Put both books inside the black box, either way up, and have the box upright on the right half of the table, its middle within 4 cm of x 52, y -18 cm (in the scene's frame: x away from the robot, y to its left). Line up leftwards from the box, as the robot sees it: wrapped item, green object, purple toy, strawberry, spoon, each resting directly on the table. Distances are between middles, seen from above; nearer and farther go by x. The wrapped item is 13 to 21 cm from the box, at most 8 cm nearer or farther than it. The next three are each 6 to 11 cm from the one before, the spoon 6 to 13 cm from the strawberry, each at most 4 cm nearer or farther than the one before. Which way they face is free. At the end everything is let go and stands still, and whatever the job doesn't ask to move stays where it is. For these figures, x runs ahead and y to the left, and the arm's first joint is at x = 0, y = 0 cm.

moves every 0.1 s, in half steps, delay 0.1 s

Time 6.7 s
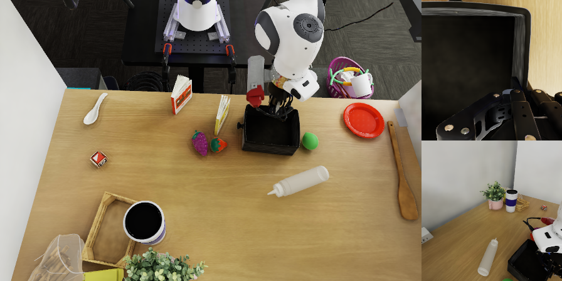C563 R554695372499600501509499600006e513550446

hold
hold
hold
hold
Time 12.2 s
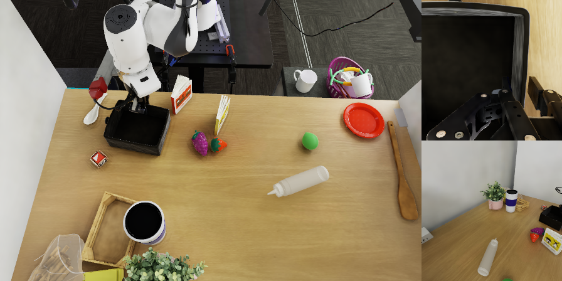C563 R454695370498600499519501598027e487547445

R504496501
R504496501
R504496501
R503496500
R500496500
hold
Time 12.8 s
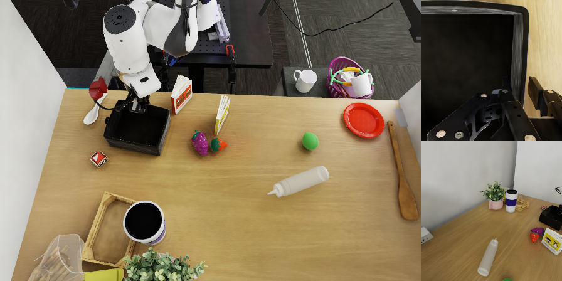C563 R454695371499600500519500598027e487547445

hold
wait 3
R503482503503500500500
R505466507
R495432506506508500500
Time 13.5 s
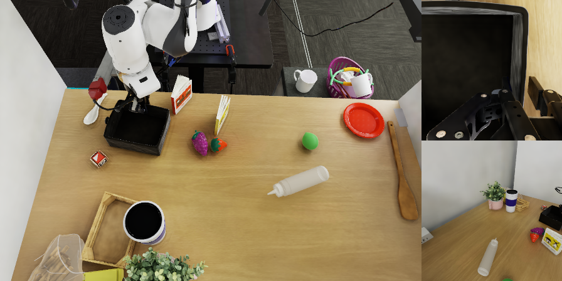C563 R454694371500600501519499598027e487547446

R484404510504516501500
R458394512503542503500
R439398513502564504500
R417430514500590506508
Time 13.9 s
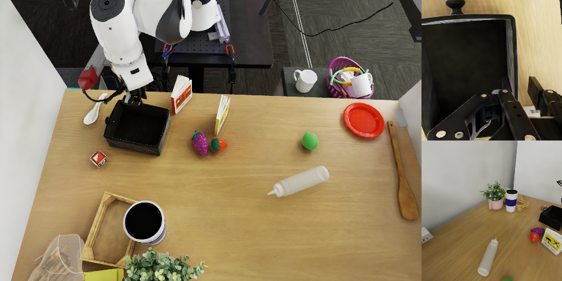C563 R452683370502600503531497595027e486544453

R402460514502606507508
R390488512502618507513
R384504509504622508508
R383518505502624507513
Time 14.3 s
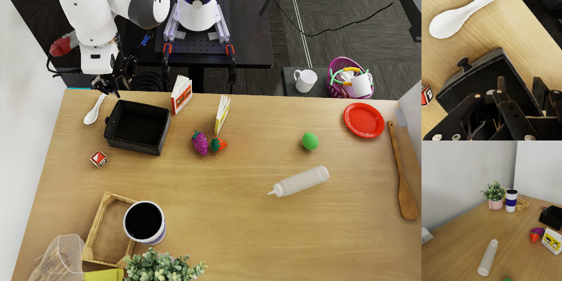C563 R438674372502600501575498566040e483542458

R383528498499626507508
R389554495498618506505
R394574492496610507500
R411590490498586509500
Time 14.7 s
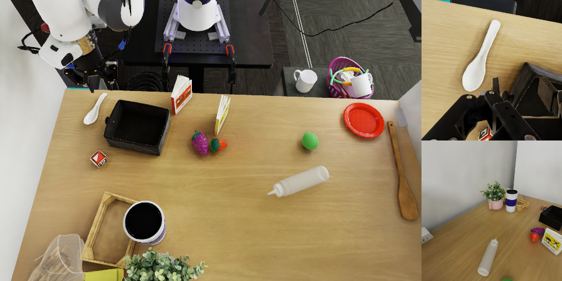C563 R423677374503600499600498510051e481544453

R426596492502566510500
R447576492506542508500
R462554492509524505500
R473530488506512505500
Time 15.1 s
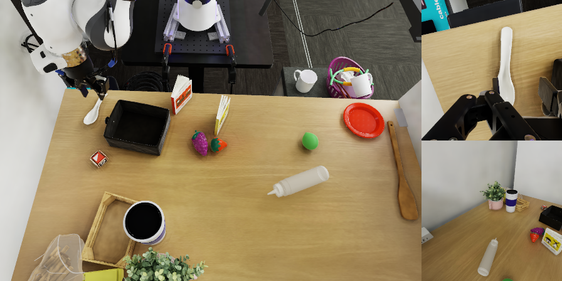C563 R414688374502600499597498477051e479550443

R481516489502506504500
R488510492
R490508497
R491508498
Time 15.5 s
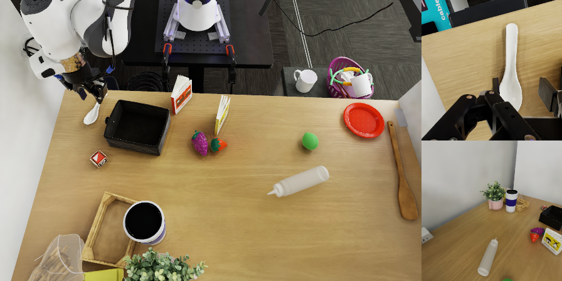C563 R413690373501600500597499475051e478552440

R491508498
R491508498
R491508498
R491508498
R491508498
R493508496
R493506496
R494504498
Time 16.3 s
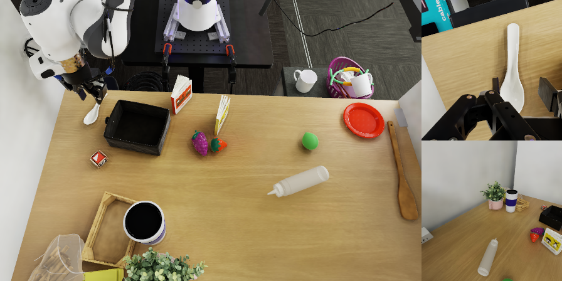C563 R412690373501600501596499474051e478552439

R496500499
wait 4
R498506499
R498512499
R498534499
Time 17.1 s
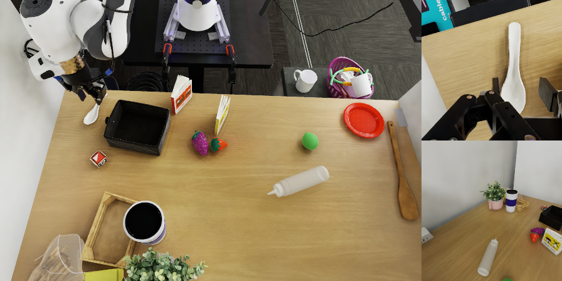C563 R412691373501600501596500474051e478553438

R498554499497498503500
R497564497496496505500
R496568499496494505500
R497552503497494503500
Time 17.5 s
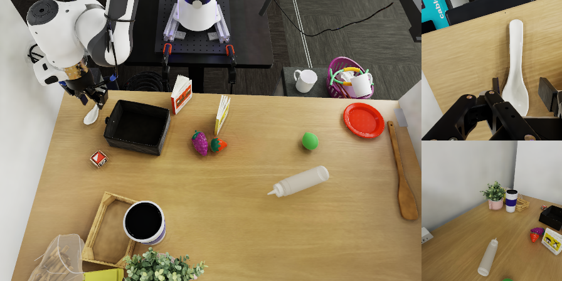C563 R412697372499600500596500473051e477555435

R497536503497494503500
R497518503500496500500
R500506503503496497500
R500500503503496497460
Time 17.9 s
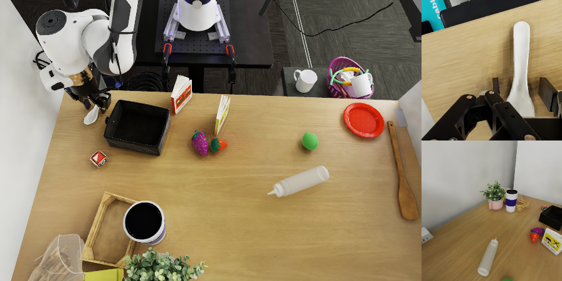C563 R412703373498600500596502473051e476558432

R502500501503496497460
R502500504503496497460
R502500504503496497464
R503500505503496497473
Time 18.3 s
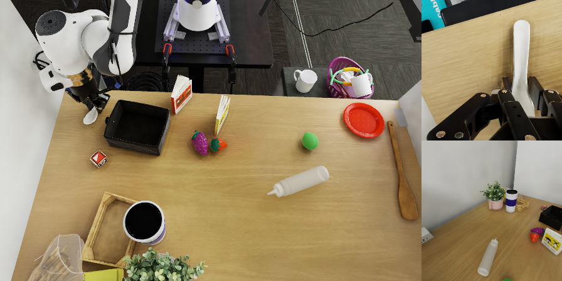C563 R411703373498600500596502473026e476558431

R503500505503496497476
R503500505503496497476
R503500505503496497476
R503500505503496497490
R503500505503496497490
R502500504
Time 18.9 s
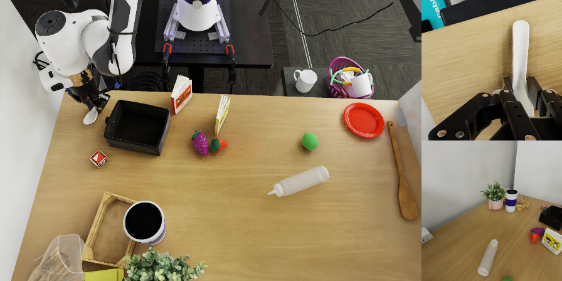C563 R412703372499600500596501474025e476558431

R500500506
R499500504
R499500504
R499500504
R499500504
R499500504
R499500504
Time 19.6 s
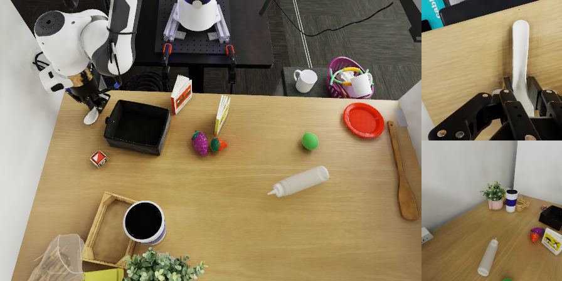C563 R412703373499600500597501475025e476558431

R499500504
hold
hold
hold
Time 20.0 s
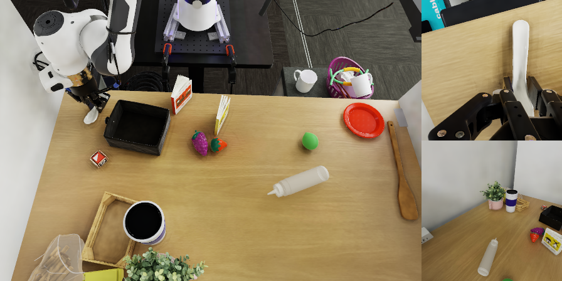C563 R412703373500600501597500475025e476558432

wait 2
R502486501501500498490
R503470505504500498490
R506434505505500497490
R510398501
R538366496
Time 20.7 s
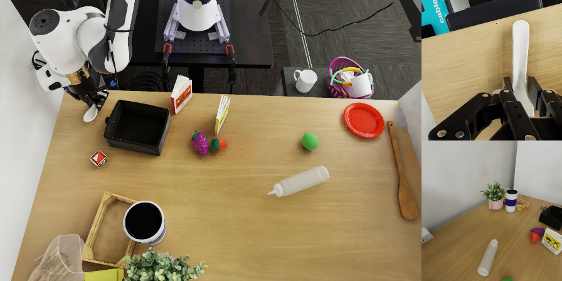C563 R411700374501600504597500476025e477557433

R565350495
R612356495
R648368499496502499490
R681402504493502499490
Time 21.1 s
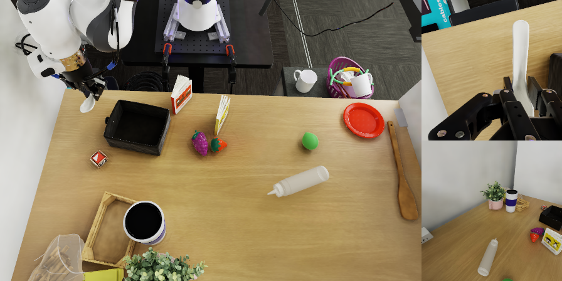C563 R418681372501600505597501477025e481549444

R696432507493502499490
R702462509492502501490
R704480508492502501490
R700488505493502502490
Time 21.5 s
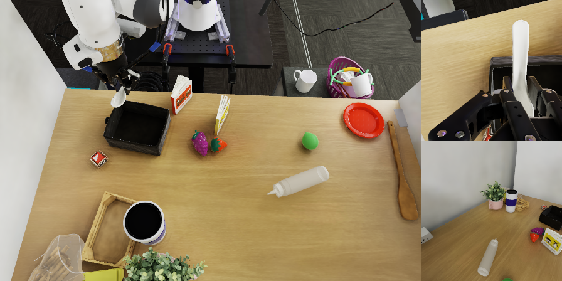C563 R445672371501600505597500477025e485541459

R696490501490502502490
R691490497490502502490
R690490496490502502490
R687490496490502502490
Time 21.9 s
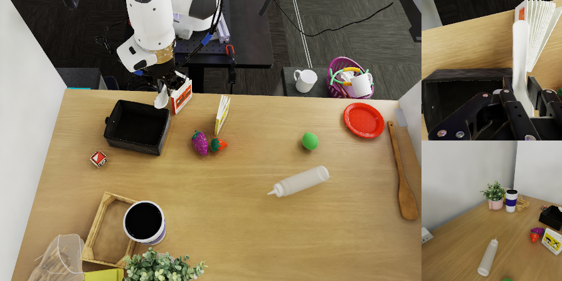C563 R474672370501600505598500478025e488539465

R685490495490502502490
R685490495492504501490
R687490493492504501490
R688492489492504501490
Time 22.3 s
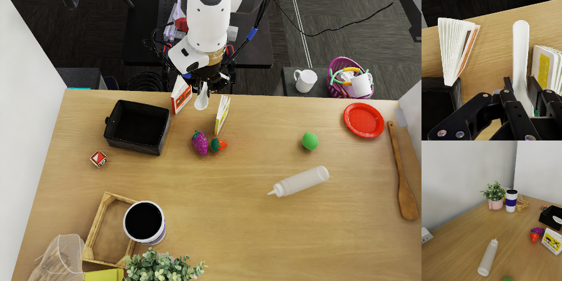C563 R502672370500600504598501479025e493539466

R690492483493504499490
R693504480493504499490
R694516479496504499490
R694548479497504497490
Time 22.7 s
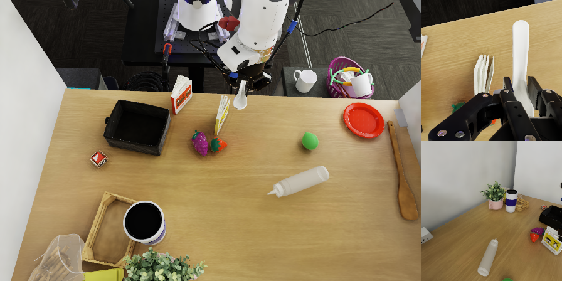C563 R530671371499600502598502480025e499540464

R694574476497506497490
R678604476497506497490
R665624475497506497490
R631626475497506497490
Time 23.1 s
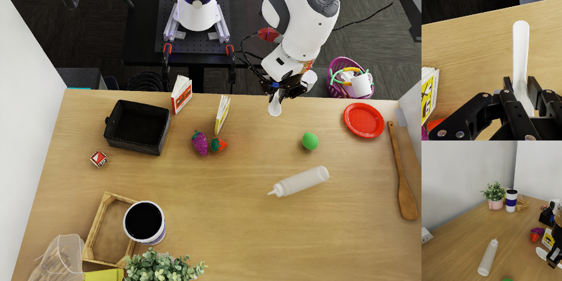C563 R556680370498600502598502481024e510545454

R603622475498506496490
R570592476495506496490
R548564478494506495490
R535538480492506494490
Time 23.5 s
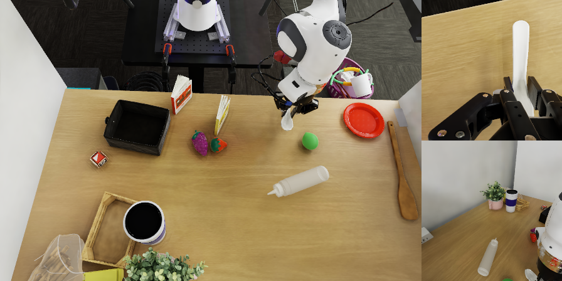C563 R568698369498600503598503481024e520555443

R529522485491504492490
R525512489491504492490
R524508494492504494490
R520504498498504496490
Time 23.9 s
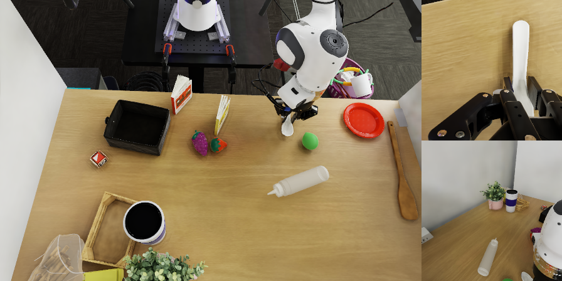C563 R569702367499600501598501481024e523558440

R517502501501504498490
R517498501501504498521
R517498501501504498521
R516498503501504498521
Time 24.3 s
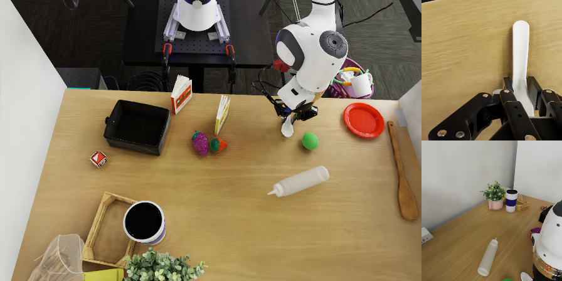C563 R570703367499600501598501481029e523558439

R516498503501504498512
R517498504
R517496504
R517496504
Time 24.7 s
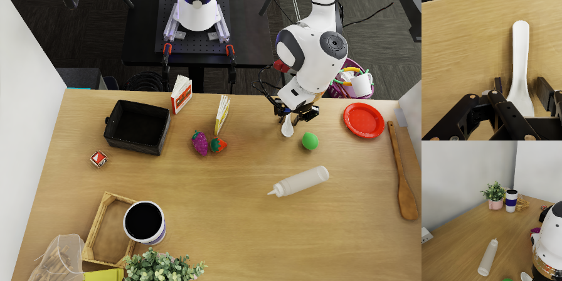C563 R570703367499600501598501481045e523558439

R516496503
R517496504
R517496504
R516496503
R516496503
R517496504
R517496504
R517496504
R516496503
R517496504
R515498504
R513498503
R510498503
R512498502
R510498503
R510498503
R510498503
R510498503
R510498503
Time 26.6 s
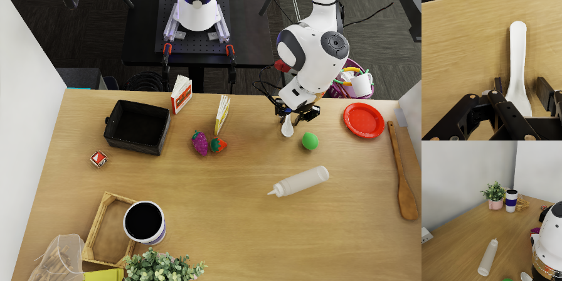C563 R570703367499600501598501480045e523558439

R510498503
R509498502
R504498501
hold
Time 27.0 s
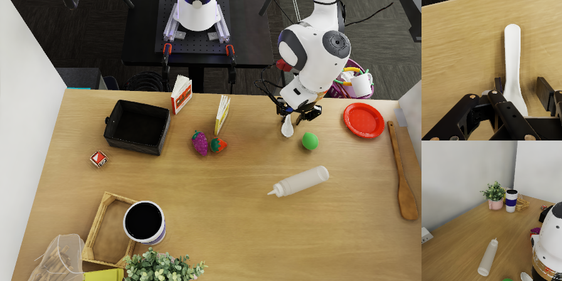C563 R572703367500600501598501479045e523558439

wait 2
R496484502
R495468503503500503500
R473428504
R453392502503500503500
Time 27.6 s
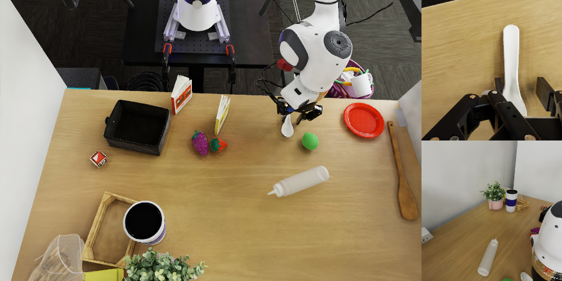C563 R572702367499600502598501479045e522558440

R409362499
R371348498
R333350499
R309358506498498499500
